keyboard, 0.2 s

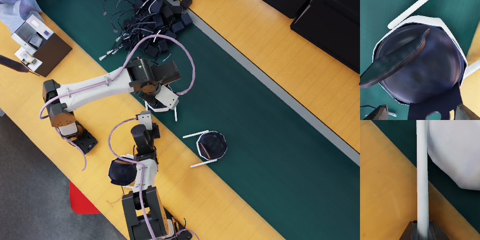R -163 961 114, -9 70 71, 99 0 12, 7. L -104 821 204, 5 100 3, -51 5 -86, 46. Camera 983, -2 99 12, 100 2 0

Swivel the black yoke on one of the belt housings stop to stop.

R> x2 L> a26 w1 k2 q25 x1
